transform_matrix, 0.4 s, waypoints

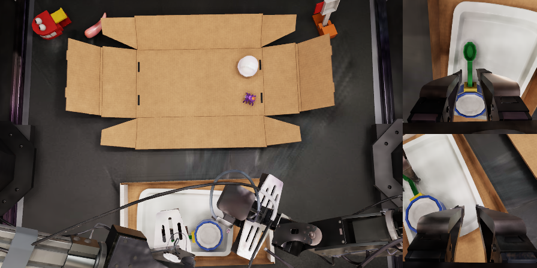R -77 -44 70, 16 58 -80, 90 -41 -11, 13. L -157 52 34, 0 -1 -100, 99 13 -1, 19. Camera -10 5 717, 12 0 -99, 0 -100 0
right matrix: 0.395 0.905 0.161 -0.077 0.706 -0.410 0.578 -0.044 0.588 -0.115 -0.800 0.070; gripper: 0.013
left matrix: -0.134 0.991 -0.005 -0.157 0.991 0.134 -0.012 0.052 -0.012 -0.007 -1.000 0.034; gripper: 0.019

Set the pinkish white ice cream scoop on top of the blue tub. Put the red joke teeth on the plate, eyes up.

right matrix: 0.584 0.800 0.138 -0.020 0.659 -0.567 0.494 -0.053 0.473 -0.198 -0.858 0.077; gripper: 0.025
left matrix: -0.134 0.991 -0.005 -0.158 0.991 0.134 -0.003 0.054 -0.002 -0.005 -1.000 0.045; gripper: 0.020
